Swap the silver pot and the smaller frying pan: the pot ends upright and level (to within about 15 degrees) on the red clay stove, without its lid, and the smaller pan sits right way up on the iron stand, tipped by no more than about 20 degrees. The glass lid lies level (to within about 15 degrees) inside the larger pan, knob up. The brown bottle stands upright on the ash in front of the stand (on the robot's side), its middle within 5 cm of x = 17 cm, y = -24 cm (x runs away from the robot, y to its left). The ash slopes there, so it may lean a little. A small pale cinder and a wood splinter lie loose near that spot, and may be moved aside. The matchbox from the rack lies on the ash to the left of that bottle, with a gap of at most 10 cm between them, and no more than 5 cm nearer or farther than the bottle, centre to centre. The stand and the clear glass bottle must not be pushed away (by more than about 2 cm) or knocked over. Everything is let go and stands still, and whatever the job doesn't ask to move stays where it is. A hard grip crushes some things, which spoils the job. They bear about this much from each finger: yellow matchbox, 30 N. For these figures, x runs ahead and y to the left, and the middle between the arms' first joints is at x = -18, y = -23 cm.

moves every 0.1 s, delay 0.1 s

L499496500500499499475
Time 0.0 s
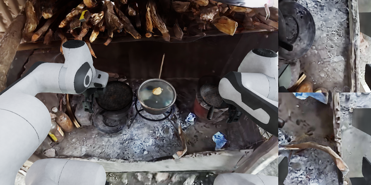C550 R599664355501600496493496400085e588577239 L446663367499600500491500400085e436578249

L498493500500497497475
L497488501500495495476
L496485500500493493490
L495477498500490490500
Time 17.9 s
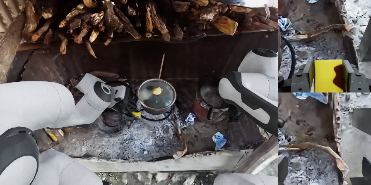C550 R599664355501600496493496400085e588577239 L498687365567574494489503401034e431571277

L500546508500500503500
L499550509
L499543508500500502500
L498546508500500503500
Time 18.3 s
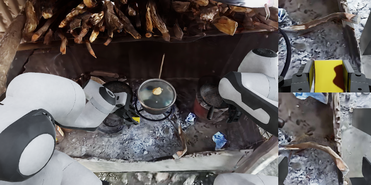C550 R599664355501600496493496400085e588577239 L497698365565576494488503401034e436570287

L498547510
L499551511501500503500
L500543512
L501546512
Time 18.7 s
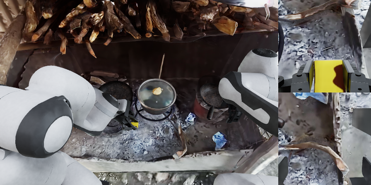C550 R599664355501600496493496400085e588577239 L495710364562578495487504401034e442570297

L502549513500499502500
L501554513501499503500
L501547512
L503550511
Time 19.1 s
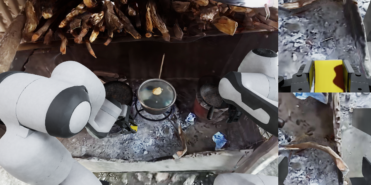C550 R599664355501600496493496400085e588577239 L494721364560580495486504401034e448573307

L504552511500500502500
L504556510
L504548510
L504551509
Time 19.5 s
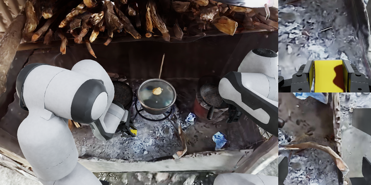C550 R599664355501600496493496400085e588577239 L493733364558581495485504401034e456578318

L505553510501499501500
L506558509
L506550508
L506553507
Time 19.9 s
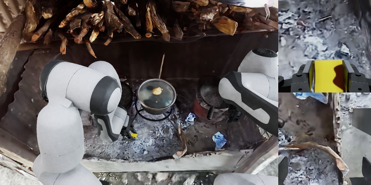C550 R599664355501600496493496400085e588577239 L493744364557582495484505401034e462585328

L507554508
L508554508500498498500
L508552508500497497500
L508549508500497496500
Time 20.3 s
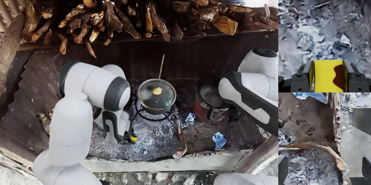C550 R599664355501600496493496400085e588577239 L493756363555583494484504401034e468594336

L508541508500497496500
L508535509500497496500
L508530510501497496500
L508526510501497496500
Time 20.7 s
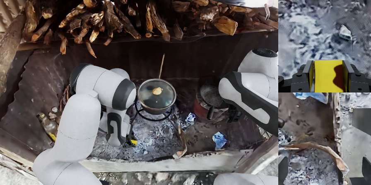C550 R599664355501600496493496400085e588577239 L493764363555583493483503401034e471601342

L508521509501497496500
L508520508501497496500
L508520508502497496500
L508521508502496495500
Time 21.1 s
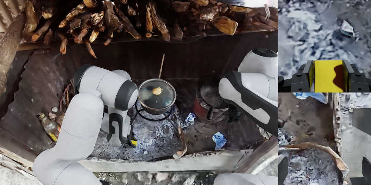C550 R599664355501600496493496400085e588577239 L493767363554584493483503401034e472604344

L507522507501496495500e495523519
L507522507501497496500
L507519508501497496500
L507516508501497496500
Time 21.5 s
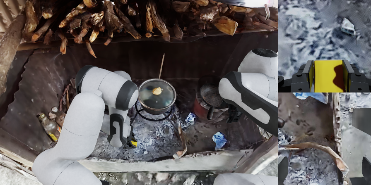C550 R599664355501600496493496400085e588577239 L493770363555583493483503401034e472606345

L507514508501496496500
L507512508501496496500
L507512507501496496500
L507512507501497496500
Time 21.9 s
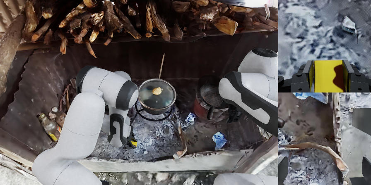C550 R599664355501600496493496400085e588577239 L493770364555583494484503401034e472607347

L506511506501498497500
L503509504
L502505503
hold
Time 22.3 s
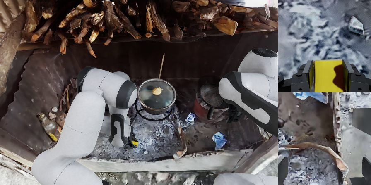C550 R599664355501600496493496400085e588577239 L495774365558582495486504401034e471610349

L501498500
L501496500
L500496499
L500496499
L500496499
L500496499
L500496499
L500496499
L500496499
L500496499
L500496499
L499497498
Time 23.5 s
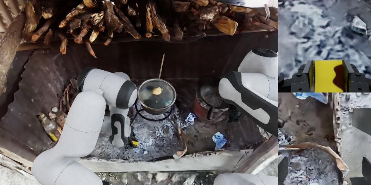C550 R599664355501600496493496400085e588577239 L495774366558581496486505401034e471610349

L499498498
L498499498
L498499499
hold
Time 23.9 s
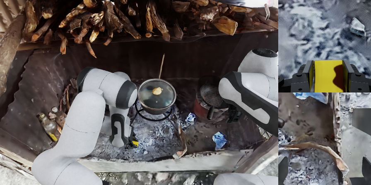C550 R599664355501600496493496400085e588577239 L495773365558581495486505401034e471610349

hold
hold
hold
L499501501500499500516
L499501501500499500516
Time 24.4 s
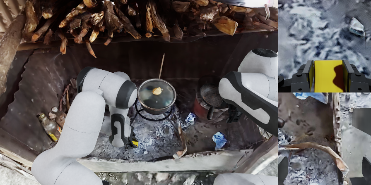C550 R599664355501600496493496400085e588577239 L495773365558581495486505401034e471610349

L499501500500499500516
hold
hold
hold
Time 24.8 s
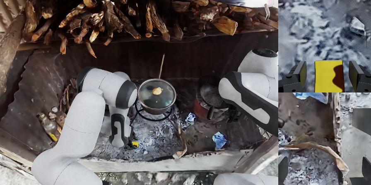C550 R599664355501600496493496400085e588577239 L495773365558582496487504401050e471609348

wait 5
L497492501
L493484502
L489471504
L487459505
L489444506498500499500
L491434506497498498500
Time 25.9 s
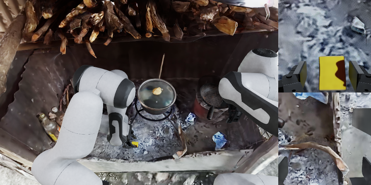C550 R599664355501600496493496400085e588577239 L492766367558582497487506401050e468602344

L494425507496497498500
L494420507496496498500
L495417508496495498500
L495417509497494498500
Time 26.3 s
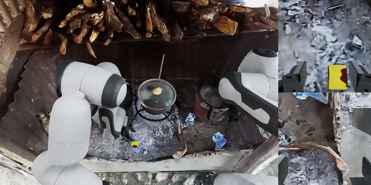C550 R599664355501600496493496400085e588577239 L492745371560580496491502400050e461588332

L497418511497491498500
L498420512498489499500
L501422514498487499500
L504423516499485499500
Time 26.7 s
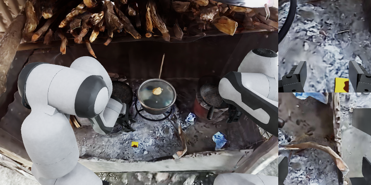C550 R599664355501600496493496400085e588577239 L493722376562578501501500400050e451576315

L507425519499482500500
L510427521500480500500
L515432525500478501500
L519436529501477501500
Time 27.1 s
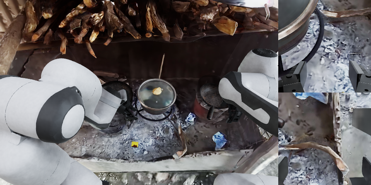C550 R599664355501600496493496400085e588577239 L497701383563576514522499403050e443571298

L522450531501479502500
L523462535501481502500
L524471539501482502500
L527482544501483502500
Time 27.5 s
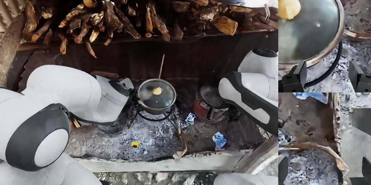C550 R599664355501600496493496400085e588577239 L504687391559576527542500409050e441570291

L529491547501484502500
L530500548501485503500
L525507542500489503500
L523510539500490503500
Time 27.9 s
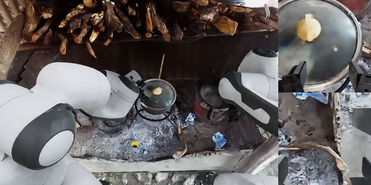C550 R599664355501600496493496400085e588577239 L511682400554576537553503416050e445570294

L520509537500491502500
L518507534500491502500
L518505531500492501500
L516504528501492501500
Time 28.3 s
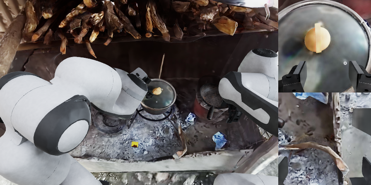C550 R599664355501600496493496400085e588577239 L515683406551577540559503419050e450571300

L514504525501493501500
L513504523501494501500
L512504522500495501500
L511504522500495501500
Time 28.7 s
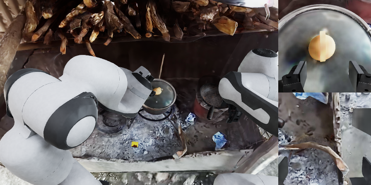C550 R599664355501600496493496400085e588577239 L518683409549576542562504422050e453572303

L511504522500495501500
L509504520501496502500
L508504517501497502500
L507504515501498502500
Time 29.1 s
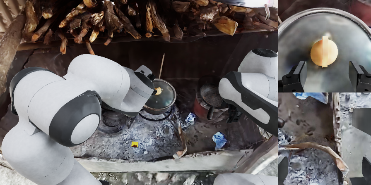C550 R599664355501600496493496400085e588577239 L519683411548576543564504423050e454573305

L506504514
L505503514
L505503514
L505503512
